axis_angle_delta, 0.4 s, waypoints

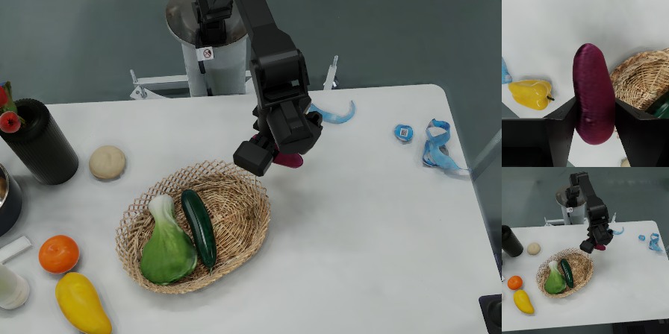R 424 90 128, 4 2 -100, 79 -61 2, 33. Camera 892 -9 968, -46 6 -89, 11 99 1

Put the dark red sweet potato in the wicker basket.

position: 3.8 -9.5 -2.1; rotation: -0.06 0.01 1.00 5.6; gripper: 0.0
